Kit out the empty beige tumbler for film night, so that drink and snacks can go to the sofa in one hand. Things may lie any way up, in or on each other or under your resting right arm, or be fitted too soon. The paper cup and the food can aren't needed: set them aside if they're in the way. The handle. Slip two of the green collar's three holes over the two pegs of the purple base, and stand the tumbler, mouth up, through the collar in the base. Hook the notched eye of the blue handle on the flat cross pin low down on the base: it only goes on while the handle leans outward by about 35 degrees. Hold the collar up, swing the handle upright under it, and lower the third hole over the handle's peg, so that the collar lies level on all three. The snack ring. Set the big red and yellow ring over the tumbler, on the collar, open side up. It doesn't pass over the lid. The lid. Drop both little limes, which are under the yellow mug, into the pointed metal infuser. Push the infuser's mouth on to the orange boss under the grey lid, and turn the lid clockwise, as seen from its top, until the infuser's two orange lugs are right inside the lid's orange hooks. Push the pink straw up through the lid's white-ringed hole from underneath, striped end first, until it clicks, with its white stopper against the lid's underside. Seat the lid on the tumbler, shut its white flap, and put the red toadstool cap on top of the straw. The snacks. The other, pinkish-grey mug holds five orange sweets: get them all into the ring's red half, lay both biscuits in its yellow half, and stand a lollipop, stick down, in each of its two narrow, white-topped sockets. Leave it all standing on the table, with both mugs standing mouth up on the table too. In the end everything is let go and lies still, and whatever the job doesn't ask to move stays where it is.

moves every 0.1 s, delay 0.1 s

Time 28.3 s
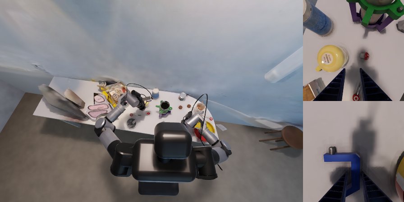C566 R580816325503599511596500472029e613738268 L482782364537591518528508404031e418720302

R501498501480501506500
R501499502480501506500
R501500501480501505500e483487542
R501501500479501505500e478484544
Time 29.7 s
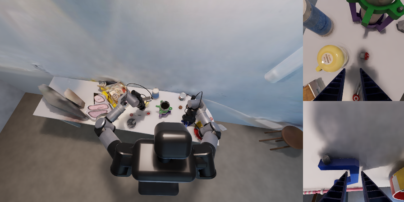C566 R580816325488591461596500471029e598732297 L482782364537591518528508404031e419720303

R500500500500500500471 L534492500496516509500
R500500500500500500483 L544487503496519509500
R500500500500500500485 L539489503496518510500
R500500500500500500485e503493504 L540489502496518510500
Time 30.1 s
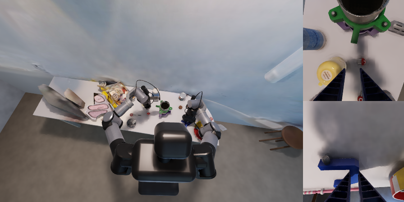C566 R580816325488591461596500471016e599731297 L496779364529596506506504400031e434716312

R500500500500500500485e504492505 L540489502495518511500
R501480501502499498490 L522493502497510507500
R499460502505500497490 L505497502
R495462507515500492490 L495501501
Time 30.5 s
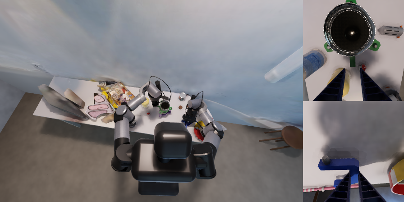C566 R580814324489592462595499470016e602729297 L509776364519598497486500401031e453710320

R492475508522500488490
R488481507525499487490e527483485
R489482508525499486490e520481493 Le496493502
R491482507525498486490 Le496492502
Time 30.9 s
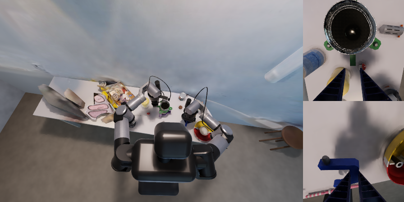C566 R578801328507600493593491464016e614724289 L508776364518598496487499401031e453709320

R488482507525499487490 L499499502
R490483507525500487490
R487484507525500489490e490503510
R487486512526499493490e494501507
